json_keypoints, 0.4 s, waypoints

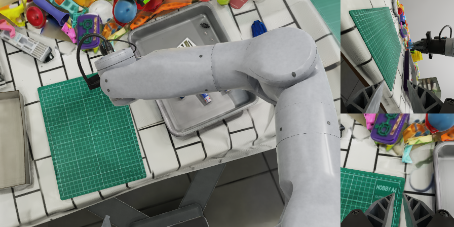R 470 10 70, 39 5 -92, 12 -99 0, 10. L 127 119 65, 92 -32 -24, 14 -31 94, 32. Camera 95 -18 1105, 22 -7 -97, -29 -96 0
{"right": {"points": [423.0, 4.3, 180.8, 468.0, 24.6, 70.4, 471.6, -4.8, 70.5]}, "left": {"points": [17.2, 157.6, 93.9, 130.8, 111.3, 89.0, 123.5, 127.6, 40.1]}}

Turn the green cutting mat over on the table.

{"right": {"points": [449.3, 63.7, 167.0, 494.0, 75.7, 55.9, 495.0, 55.7, 55.9]}, "left": {"points": [17.2, 157.7, 93.9, 130.7, 111.4, 88.7, 123.5, 127.5, 40.4]}}
